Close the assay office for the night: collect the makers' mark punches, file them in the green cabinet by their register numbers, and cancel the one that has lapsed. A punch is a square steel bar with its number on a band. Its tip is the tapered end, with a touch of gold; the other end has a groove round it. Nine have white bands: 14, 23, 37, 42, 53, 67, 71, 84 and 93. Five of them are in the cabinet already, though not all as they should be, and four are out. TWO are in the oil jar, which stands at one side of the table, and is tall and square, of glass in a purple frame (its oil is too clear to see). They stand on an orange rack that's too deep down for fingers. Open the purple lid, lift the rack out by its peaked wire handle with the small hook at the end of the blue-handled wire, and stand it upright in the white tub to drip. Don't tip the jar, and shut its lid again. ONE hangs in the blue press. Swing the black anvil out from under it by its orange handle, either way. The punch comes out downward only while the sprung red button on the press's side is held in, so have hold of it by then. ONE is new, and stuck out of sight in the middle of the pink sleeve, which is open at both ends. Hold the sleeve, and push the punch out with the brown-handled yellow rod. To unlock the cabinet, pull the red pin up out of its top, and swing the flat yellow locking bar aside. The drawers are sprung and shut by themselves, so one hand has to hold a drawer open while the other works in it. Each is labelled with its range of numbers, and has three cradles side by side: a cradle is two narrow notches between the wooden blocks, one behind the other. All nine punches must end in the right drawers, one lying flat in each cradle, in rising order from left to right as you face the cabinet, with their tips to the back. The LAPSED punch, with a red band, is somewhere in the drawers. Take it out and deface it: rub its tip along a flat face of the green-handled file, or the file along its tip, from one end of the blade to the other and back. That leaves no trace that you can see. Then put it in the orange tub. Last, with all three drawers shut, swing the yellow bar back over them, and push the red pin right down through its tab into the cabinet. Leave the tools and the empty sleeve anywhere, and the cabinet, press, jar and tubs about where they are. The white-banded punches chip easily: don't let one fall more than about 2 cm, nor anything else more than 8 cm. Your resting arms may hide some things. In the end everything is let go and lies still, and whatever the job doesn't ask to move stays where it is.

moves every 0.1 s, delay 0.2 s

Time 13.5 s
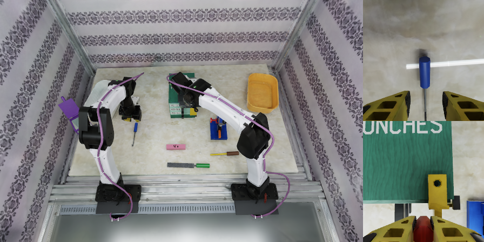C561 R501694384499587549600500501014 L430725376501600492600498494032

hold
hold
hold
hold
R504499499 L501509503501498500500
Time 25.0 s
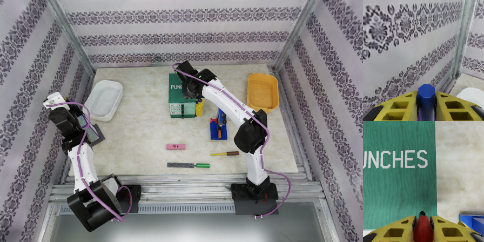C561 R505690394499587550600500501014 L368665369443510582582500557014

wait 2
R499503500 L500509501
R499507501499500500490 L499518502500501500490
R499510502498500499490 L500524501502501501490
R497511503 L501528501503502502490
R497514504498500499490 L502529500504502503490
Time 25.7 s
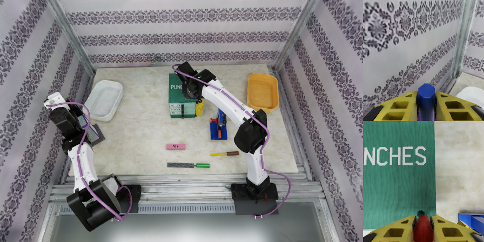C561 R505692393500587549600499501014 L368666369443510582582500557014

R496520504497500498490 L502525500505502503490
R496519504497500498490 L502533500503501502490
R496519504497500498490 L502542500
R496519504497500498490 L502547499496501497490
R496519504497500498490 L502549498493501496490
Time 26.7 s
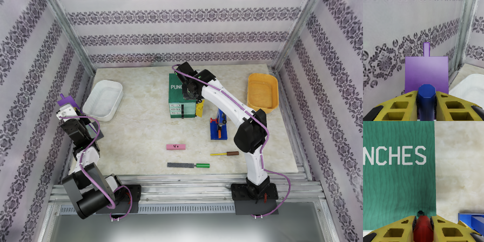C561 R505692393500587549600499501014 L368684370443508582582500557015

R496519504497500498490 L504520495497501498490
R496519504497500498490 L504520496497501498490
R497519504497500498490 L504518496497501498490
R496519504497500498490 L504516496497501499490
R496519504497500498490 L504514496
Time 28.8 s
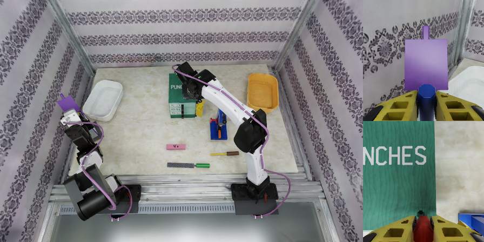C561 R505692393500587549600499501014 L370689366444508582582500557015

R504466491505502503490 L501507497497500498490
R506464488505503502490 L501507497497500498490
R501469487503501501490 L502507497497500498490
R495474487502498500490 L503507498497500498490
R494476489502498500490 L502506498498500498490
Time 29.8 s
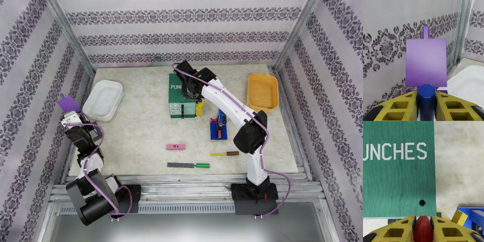C561 R505688391500588548600499500014 L371689365444509582583500556015

R498487497
R499490497
R501493499
R502496499
R502496500
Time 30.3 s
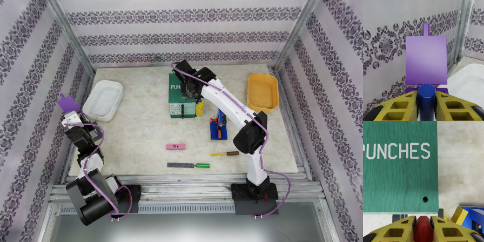C561 R504686390500588548600500501014 L371690365444510582583500556015

R501496500
R501496500
R501496500
R500496500
R501496500
R500497500
R500497500
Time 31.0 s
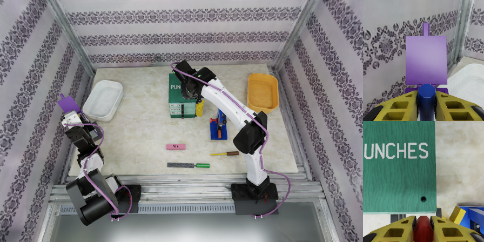C561 R504686390501587549600499501014 L371690365444510582583500556015

hold
hold
hold
R500499511504498504490 L499490502
R500497521507497508490 L499481503
R498507521505497507490 L499478503
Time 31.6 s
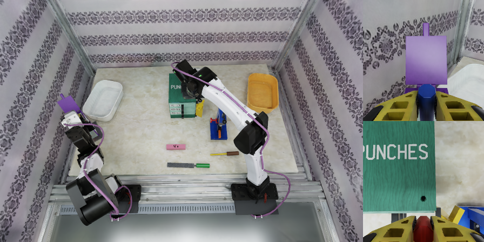C561 R504685389500587549600499501014 L371690365444510582583500556015

R495518520502497504490 L499475502499501500490
R495523512498498500490 L500475502
R497525504495500497490 L500476501
R497524502495500497490 L500471501
R497524503495499497490 L500464501
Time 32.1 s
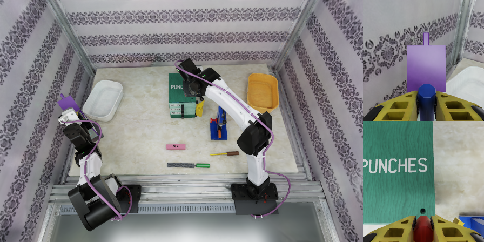C561 R505684393497584554600504501014 L371686365444512582582500557015

R499524503495500497490 L500455501502500502490
R499524504495500497490 L500448501502501502490
R499524504495500497490 L500444501503501502490
R499524504495500497490 L500443500503501502490
R498522503495500497490 L500448501
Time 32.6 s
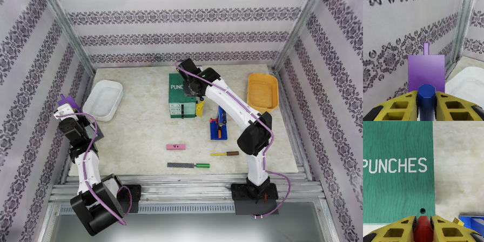C561 R505684393497584554600503501014 L371678365444517581582500557015

R498515501496499498490 L500453502501501501490
R499507500 L501451502
L501449501
R500498499 L500449501
R500498499 L500451501
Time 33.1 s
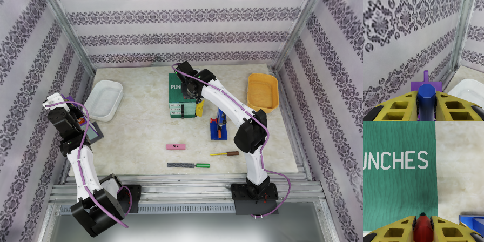C561 R505690394500586551600500501014 L371663366444516581582500557015

R501498499 L501453499504501503490
R501498500 L503453496506500504490
R501498500 L503464496506501504490
R501497501 L502471497505500504490
R501497500 L501476497505500503490
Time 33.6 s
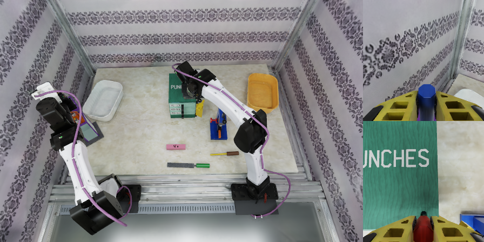C561 R505691394499587550600501501014 L371649366444515581582500557015

R500497500 L501476498505500503490
R500497500 L500475497505500504490
R500497500 L500474497506500504490
R500497500 L501477498505500504490
R500497500 L501484499504501503490
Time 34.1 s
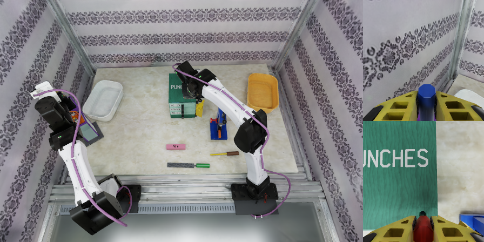C561 R505691394499587549600500501014 L371648365444515581582500557015

R500497500 L501490499503501502490
R500498500 L501494500
R500498500 L501494500
R500498500 L500494499
R500498500 L500494499
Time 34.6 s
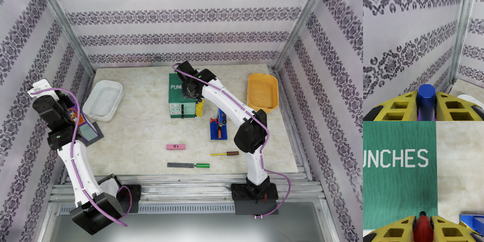C561 R505691394499587550600500501014 L371644365444512582583500556015

R500498500 L500495499
R500498500 L500496499
L500497500
R500498500
R500498500
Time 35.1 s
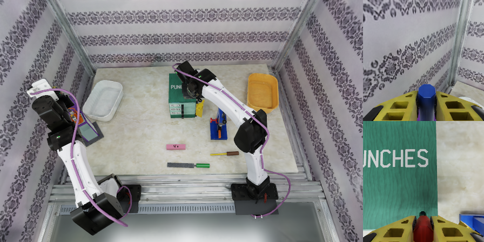C561 R505691394499587550600500501014 L371643365444510583583500556015

hold
L500502500
hold
hold
hold
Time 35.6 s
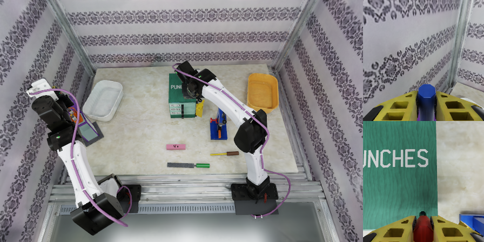C561 R505691394499587550600500501014 L371642365444509583583500556015

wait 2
R500502501
R499505501500500499490
R499510501499500499490
R498515502498500498490
R498520502497500497490
R497525503496500496490
R498525503496500496490
R498525503496500496490
R498524503496500496490
R498525503496500496490
R498525503496500496490
R498522502496500497490
R499515500497500498490
R500507499
R500502499
hold
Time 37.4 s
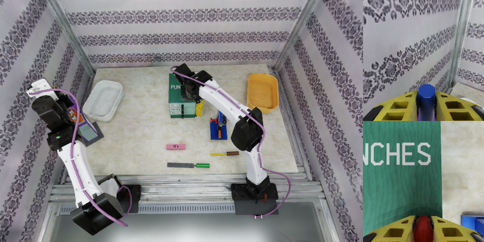C561 R504696395502588547600497501014 L371642365444509583583500556015

hold
R501489496501501500490
R503477492503503500490
R503477493503503500519
R504478494503503500519
R504480494503502500515
R503482495503502500500
R502482496503502500500
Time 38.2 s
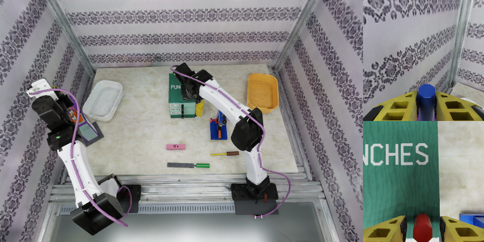C561 R505695394502589546600497500032 L371642365444509583583500556015

R502482496503502500500
R502479493503502500500 L499496508502497500490
R503479490 L498491517505494500490
R505475485501501500500 L498489528506491500490
R507470481500501500500 L496486535508489501490
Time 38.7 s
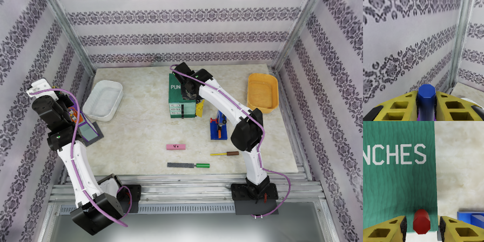C561 R505693393504588547600496499032 L371643366444509582582500557015

R506468479504502503500 L496481537509489501490
R505470477508502506500 L496477536510490501490
R506477473510500510495 L498478536510491501490
R503483476512498513495 L500483538509492501490
R499488479514494515495 L502493538508493500490
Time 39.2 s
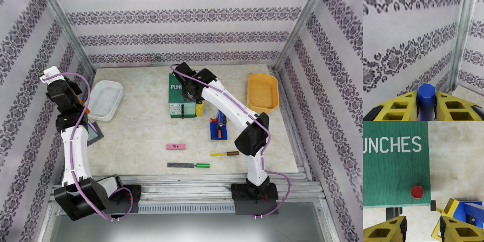C561 R507685385503587549600497499031 L373645381439510578579501562015

R494491481514491516500 L503501538507493500490
R495493482517493516500 L503512535507494500490
R496493483520497517500 L504518532507495500490
R499495482524504517494 L503520526508496500490
R502494481527512518494 L503524520507496499490
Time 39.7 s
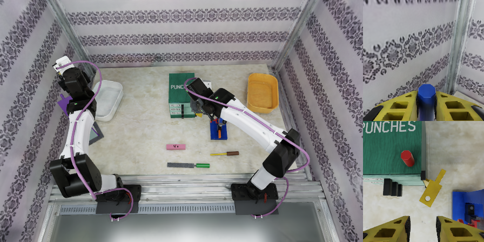C561 R512684372491580559600508504025 L375650396435509575576501565015

R510500474528520514492 L503531515505497499490
R518506468528526510495 L503534513504498499490
R525516465522520504493 L503535509504499499490
R531524466516513500500 L502535507504499499490
R530519478518512514500 L502535505504500499490
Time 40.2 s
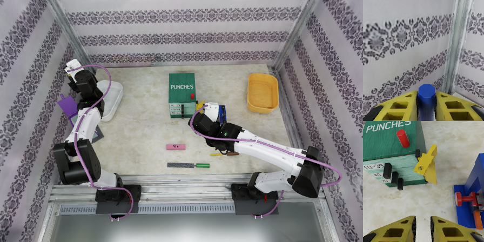C561 R515689355492561578599516498014 L377660402433507574574499567015

R523512488521513529500 L502535504504500499490
R523507498525517540500 L502534504504500499490
R523503504527520546500 L502532504504500499490
R528511511524520536495 L502527503503500499490
R533519516520519524495 L503524502
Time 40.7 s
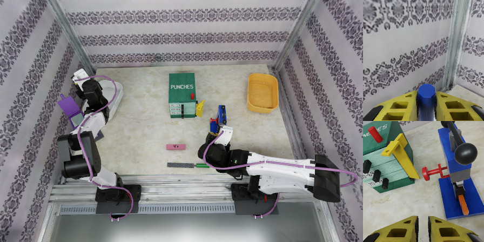C561 R527700345494542590593535490010 L377673402433507574574499567015

R530531524509512501494 L503521502
R528541529498506482500 L503522502501500499490
R521544529488499468500 L503523502
R514548525481492463500 L502523501
R517544514480492468500 L502523501
